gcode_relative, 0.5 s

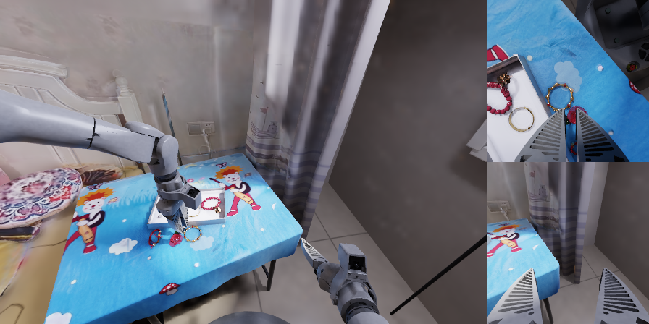R 391 -227 105, 88 -12 -47, -13 -99 0, 119. L 480 242 72, 0 0 -100, -94 34 0, 20. Base. Camera 49 27 670, 81 0 -59, 0 -100 0

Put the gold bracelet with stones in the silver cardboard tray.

T1 G91 G1 X0.0 Y0.0 Z0.0 A0.0 B0.0 C0.0 S119.2
T2 G91 G1 X-2.2 Y-4.7 Z-2.9 A-0.3 B0.0 C0.1 S29.5
